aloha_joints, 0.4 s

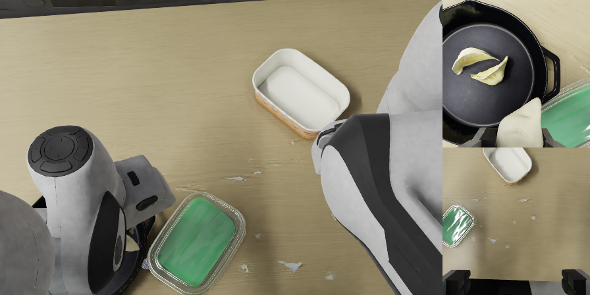R joints 0 -37 1 -159 0 120 44, 330 -216 315, -2 -1 -100, 3 -100 1, 78. L joints 5 0 -19 -164 -9 161 16, 339 144 112, -5 -4 -100, 40 -92 2, 24. Camera 85 11 962, 41 -4 -91, -10 -100 0
[0.089, -0.005, -0.331, -2.857, -0.155, 2.809, 0.284, 0.31, 0.005, -0.651, 0.013, -2.768, 0.000, 2.098, 0.770, 1.00]

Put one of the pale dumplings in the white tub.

[-0.027, 0.227, -0.360, -2.564, 0.103, 2.751, 0.275, 0.28, 0.005, -0.651, 0.013, -2.768, 0.000, 2.098, 0.770, 1.00]
